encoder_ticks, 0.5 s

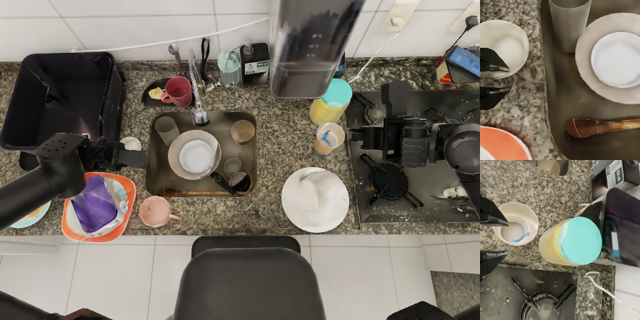R joints -35 -65 28 -105 -117 64 -44, 486 -304 315, 49 19 -85, 16 -98 -13, 29. L joints 86 110 52 -101 8 20 -40, 458 399 166, 25 -3 -97, -96 14 -25, 17. Camera 150 -1 1048, 33 3 -94, 1 -100 -2
1653,1307,2369,850,713,2775,1550,29,3021,3297,2637,902,2137,2275,1594,17

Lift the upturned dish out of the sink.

1653,1307,2369,850,713,2775,1550,30,3020,3296,2640,902,2137,2277,1596,22
